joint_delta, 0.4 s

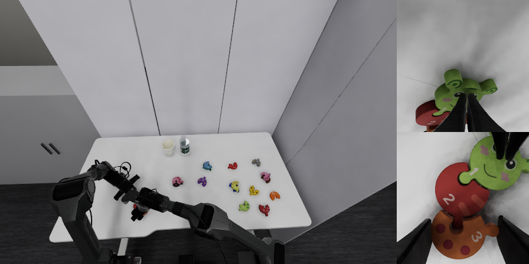R joints 68 150 -134 -4 63 12, 234 226 21, 16 27 -95, 83 -56 -2, 60. L joints 13 117 -65 -31 65 -9, 303 270 27, -19 -51 -84, 67 -69 27, 0. Camera -81 -15 880, 69 -4 -72, -5 -100 1

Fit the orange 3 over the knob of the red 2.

R502482554492450508489 L498505502504494499500
